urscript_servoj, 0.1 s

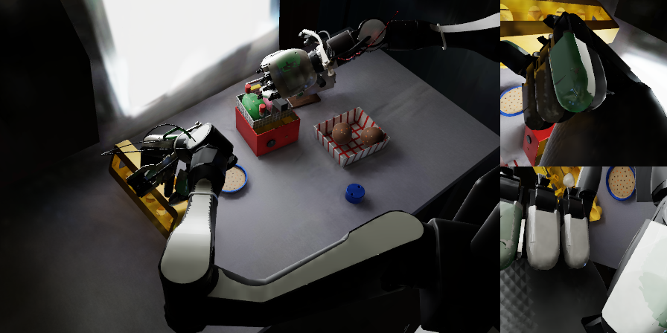R joints -3 -71 67 -137 28 12, 518 -12 211, 30 -3 -95, -9 -100 1, 50, tips 35 108 79, 40 33 85, 23 72 13, 39 70 2, 56 70 -11. L joints 13 -43 51 49 48 27, 412 326 148, -25 -1 -97, 97 5 -25, 11, tips 25 -92 74, 23 -53 76, 15 -74 14, 32 -74 2, 48 -75 -9. Camera -154 505 959, 52 -34 -78, -55 -84 0
servoj([-0.0459, -1.2340, 1.1628, -2.3866, 0.4971, 0.2159]) # right
rq_move(122) # right
set_thumb([0.035, 0.108, 0.079]) # right
set_index([0.040, 0.033, 0.085]) # right
set_middle([0.023, 0.072, 0.013]) # right
set_ring([0.039, 0.070, 0.002]) # right
set_little([0.056, 0.070, -0.011]) # right
servoj([0.2247, -0.7422, 0.8961, 0.8543, 0.8356, 0.4742]) # left
rq_move(225) # left
set_thumb([0.025, -0.092, 0.074]) # left
set_index([0.023, -0.053, 0.076]) # left
set_middle([0.015, -0.074, 0.014]) # left
set_ring([0.032, -0.074, 0.002]) # left
set_little([0.048, -0.075, -0.009]) # left

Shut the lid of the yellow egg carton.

servoj([-0.0459, -1.2349, 1.1633, -2.3866, 0.4971, 0.2159]) # right
rq_move(132) # right
servoj([0.2627, -0.6684, 1.0579, 0.5708, 0.6168, 0.4910]) # left
rq_move(235) # left
